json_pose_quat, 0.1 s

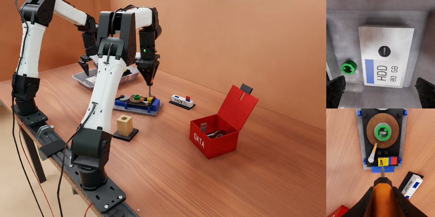R 400 -13 146, 4 2 -100, 89 46 5, 24. L 376 381 79, 7 3 -100, -100 0 -7, 86. Camera -183 -695 521, 60 62 -50, 72 -70 0
{"right": {"position": [0.400, -0.013, 0.146], "rotation": [0.014, 0.518, 0.855, 0.019], "gripper": 0.024}, "left": {"position": [0.376, 0.381, 0.079], "rotation": [0.035, -0.708, 0.706, -0.013], "gripper": 0.086}}

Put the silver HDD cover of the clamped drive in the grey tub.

{"right": {"position": [0.401, -0.012, 0.148], "rotation": [0.014, 0.520, 0.854, 0.020], "gripper": 0.000}, "left": {"position": [0.360, 0.376, 0.108], "rotation": [0.049, -0.707, 0.705, -0.019], "gripper": 0.087}}
